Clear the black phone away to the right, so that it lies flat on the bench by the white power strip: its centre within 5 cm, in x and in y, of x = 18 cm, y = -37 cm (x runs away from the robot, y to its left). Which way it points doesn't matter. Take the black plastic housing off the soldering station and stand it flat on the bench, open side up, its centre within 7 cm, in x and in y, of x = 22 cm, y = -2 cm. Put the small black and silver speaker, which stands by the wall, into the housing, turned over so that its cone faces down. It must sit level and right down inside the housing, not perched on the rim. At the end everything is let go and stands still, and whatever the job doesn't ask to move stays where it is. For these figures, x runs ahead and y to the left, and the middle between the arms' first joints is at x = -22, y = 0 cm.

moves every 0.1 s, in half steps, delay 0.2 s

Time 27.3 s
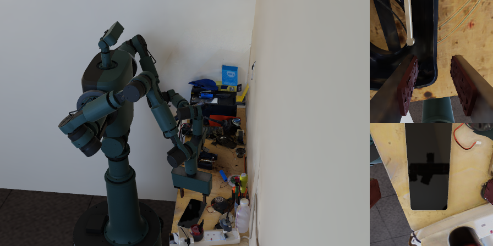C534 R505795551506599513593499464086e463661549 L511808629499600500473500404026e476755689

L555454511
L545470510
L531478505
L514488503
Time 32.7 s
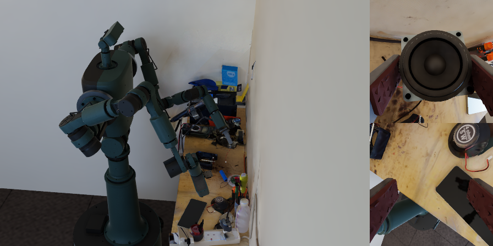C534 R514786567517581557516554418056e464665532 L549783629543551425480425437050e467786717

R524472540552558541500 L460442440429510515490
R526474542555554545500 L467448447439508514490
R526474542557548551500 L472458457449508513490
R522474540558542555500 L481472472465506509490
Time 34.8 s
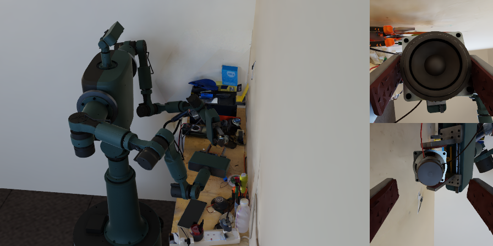C534 R532765599534500594406499534056e479699519 L537766611529493404491401504050e454791714

R516498545
R511498529
R506500516
R501500506
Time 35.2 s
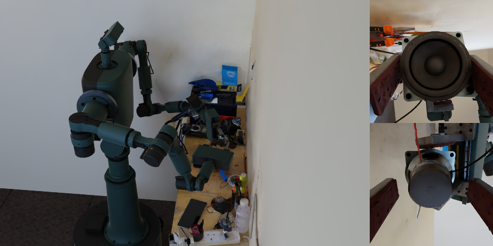C534 R536765609534500594406499534056e481700524 L537766611529493404491401504050e454791714

hold
hold
hold
R500502498500500500462
R500500500500500500462
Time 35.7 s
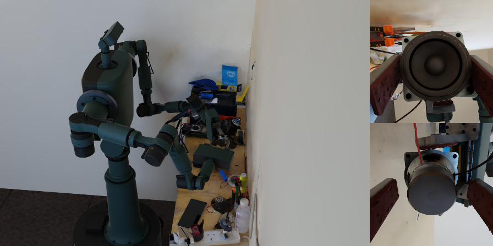C534 R536765609534500594406499534056e481700525 L537766611529493404491401504050e454791714

R500500500500500500477
R500500500500500500480
R500500500500500500480
R500500500500500500480
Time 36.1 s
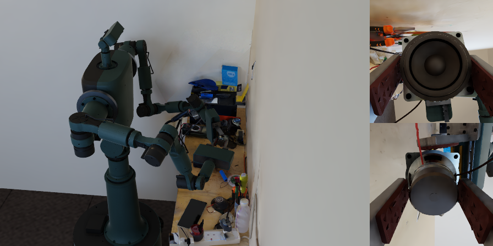C534 R537765609534500594406499534038e481700525 L537766611529494404491400504050e454791714

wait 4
L500500500500500500525
L500500500500500500525
L500500500500500500514
hold
hold
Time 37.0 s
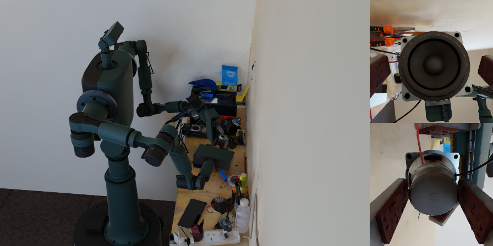C534 R537765609535501594406499535038e481700525 L537766611529493404491401504075e455791714

hold
L505498514
L511496529
L517484549
L520472562
R494506505490498505490 L519452572
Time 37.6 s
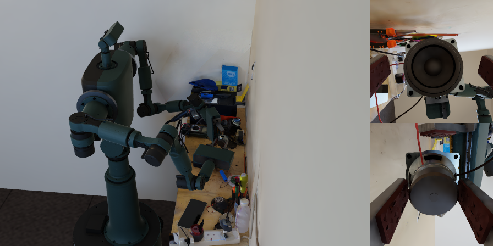C534 R537765609535501594406499535038e481699525 L539764617529493404491400504074e456792717

R489512511481496512490 L518434579
R480522520468492521490 L515432575
R472528527457488530490 L515436575
R469538529447488533490 L512446559
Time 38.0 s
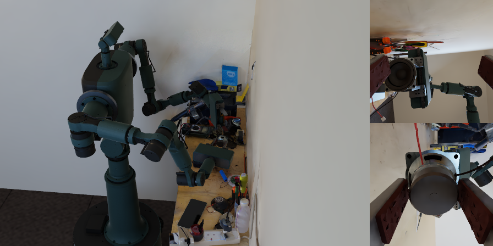C534 R535768612531517594406494532038e480692530 L543752633529493405491400504074e461791724

R465540536441486534490 L511456547e521490512
R466542542437484532490 L507468533e515492505
R468544541434484529490 L504480522
R470550545434486521490 L503490510
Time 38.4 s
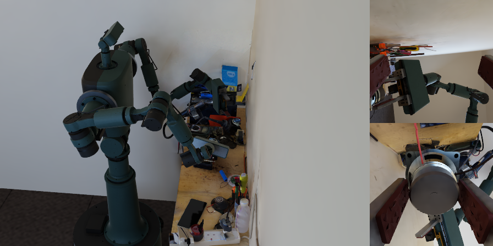C534 R527777619511560579406480529038e475678551 L546742644529493405491401504074e466790728

R473554551431486515490 L500498502
R473558555430484507490
R482558558432482501490
R491550553445484493490
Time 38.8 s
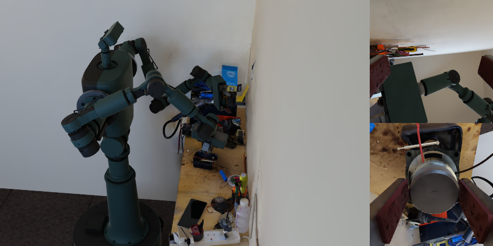C534 R522788628497592539406484531038e468679584 L546741645529493405490401504074e467789729

R490546543455486490490
R497532530467490491490
R496522520480494496490
R499510510490498499490
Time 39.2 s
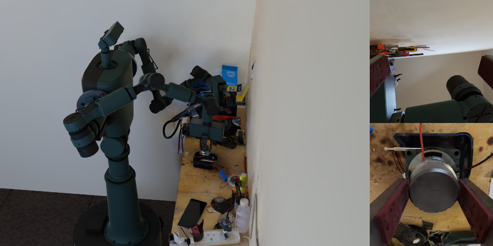C534 R520798638499600504403498526038e462691605 L546741645529493405490401504074e467789729

hold
hold
hold
hold
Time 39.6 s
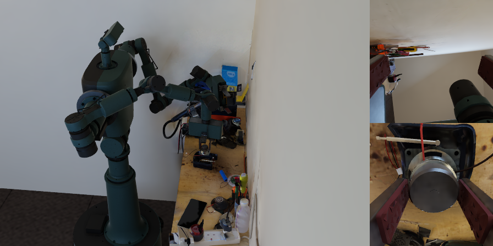C534 R520799639500600500403500525038e462697607 L546741645529493405490401504074e467789729

hold
R504518504
R507534507
R505548506
R500554502
R500542500
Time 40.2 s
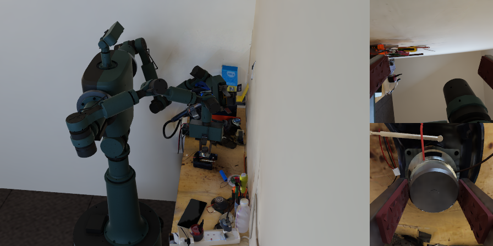C534 R521805640500600500403500525038e464701607 L546741645529493405490401504074e467789729

R500526500
R498514500
R498504500
hold
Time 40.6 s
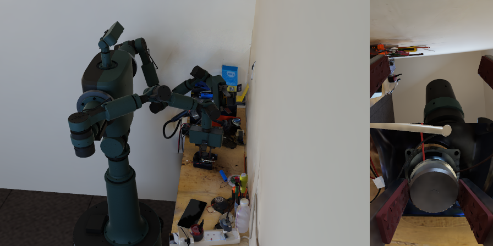C534 R521811640500600500403500525038e466705606 L546741645529493405490401504074e467789729

hold
R500500500500500500514
R500500500500500500511
hold
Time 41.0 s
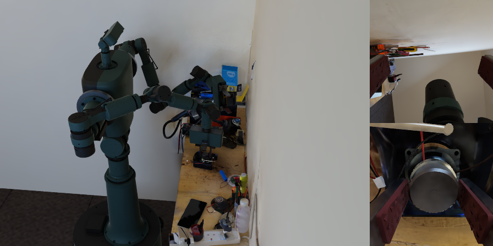C534 R521811640500600500403500525043e466705606 L546741645529493405490401504074e467789729

hold
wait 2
R500484498
R500468498
R502444500
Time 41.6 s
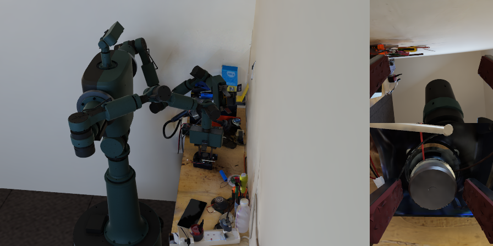C534 R522810639500600499403500525048e465704606 L546741645529493405490401504074e467789729

R500426502
R502424502
R500430500
R500452500
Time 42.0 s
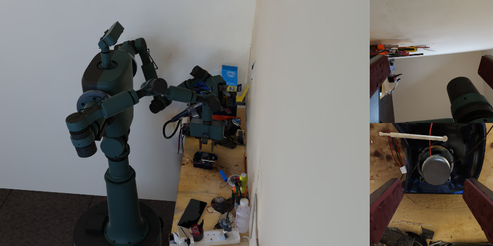C534 R522797640500600499403501525048e463697607 L546741645529493405490401504074e467789729

R500468500
R500484500
R502496500
hold
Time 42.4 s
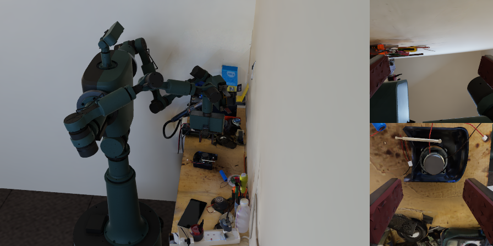C534 R522789639501600499403501525048e461693607 L546741645529493405490401504074e467789729

hold
hold
hold
hold
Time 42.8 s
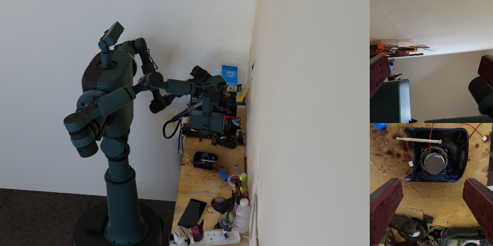C534 R522789639500600499403501525048e461692607 L546741645529493405490401504074e467789729

hold
hold
hold
hold
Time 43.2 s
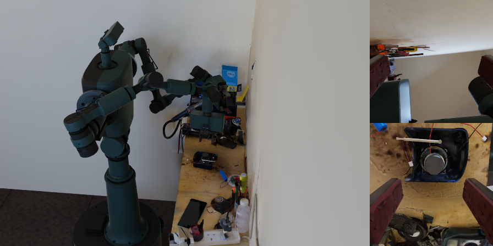C534 R522789639500600499403501525048e461692607 L546741645529493405490401504074e467789729

hold
hold
hold
hold
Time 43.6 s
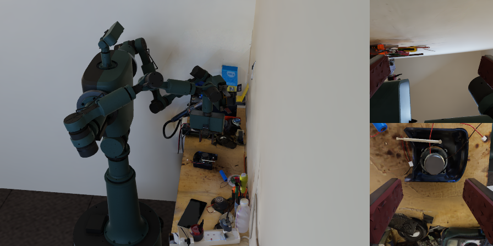C534 R522789639500600499403501525048e461692607 L546741645529493405490401504074e467789729

done
